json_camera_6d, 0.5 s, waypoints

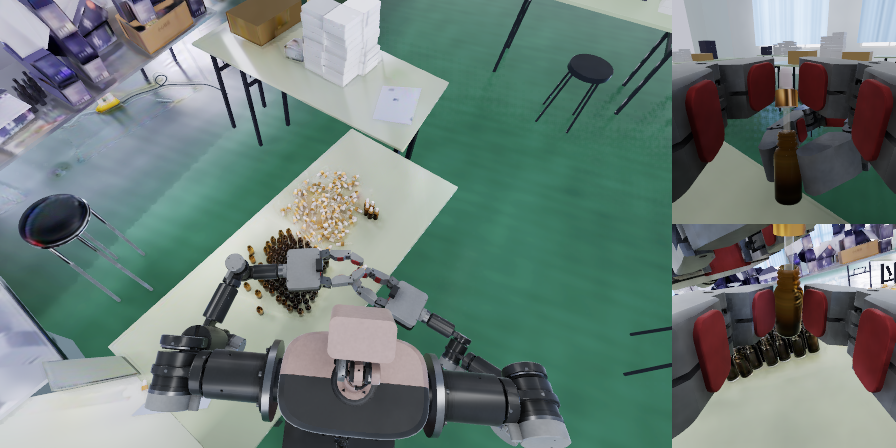R 68 185 1258, -84 -47 26, 51 -56 65, 23. L 95 147 1197, 100 -6 0, 5 88 -47, 16. Camera 1300, 1 -51 -86
{"right": {"position": [0.068, 0.185, 1.258], "rotation": [0.161, -0.680, -0.715, 0.511, -0.563, 0.650], "gripper": 0.023}, "left": {"position": [0.095, 0.147, 1.197], "rotation": [-0.023, -0.466, -0.884, 0.051, 0.883, -0.467], "gripper": 0.016}}

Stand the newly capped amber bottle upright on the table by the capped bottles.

{"right": {"position": [0.070, 0.185, 1.260], "rotation": [0.156, -0.682, -0.715, 0.513, -0.562, 0.648], "gripper": 0.023}, "left": {"position": [0.085, 0.160, 1.217], "rotation": [-0.021, -0.462, -0.887, 0.054, 0.885, -0.462], "gripper": 0.016}}
